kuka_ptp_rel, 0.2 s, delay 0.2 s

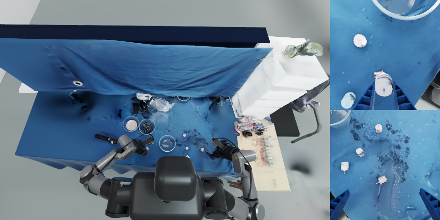R joints 19 -51 -28 -128 101 -82 53, 268 -327 200, 33 37 -87, 74 -68 -1, 101. L joints -16 53 -31 -123 -123 -76 -81, 268 159 94, 9 -33 -94, -84 -54 11, 23. Camera 72 7 1363, 38 1 -92, 1 -100 0

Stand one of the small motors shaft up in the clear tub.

L: PTP_REL {A1 -10.61, A2 -4.93, A3 -8.44, A4 5.08, A5 0.54, A6 0.43, A7 -6.76}
L: GRIP(12.1)
